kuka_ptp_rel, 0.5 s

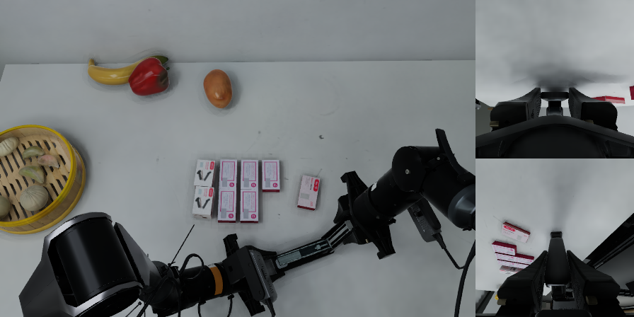R joints 19 87 -49 19 58 78, 214 -158 100, -10 28 -95, -94 -34 -1, 32. L joints -59 113 -22 9 -55 1, 164 -32 17, 31 -77 -56, 93 37 0, 33. Camera 3 2 830, 43 4 -90, 3 -100 -3

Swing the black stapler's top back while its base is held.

R: PTP_REL {A1 -3.17, A2 2.11, A3 1.76, A4 0.74, A5 -3.04, A6 -4.46}
R: GRIP(28.9)
L: PTP_REL {A1 0.29, A2 -0.29, A3 0.08, A4 0.33, A5 0.25, A6 -0.10}
L: GRIP(27.3)
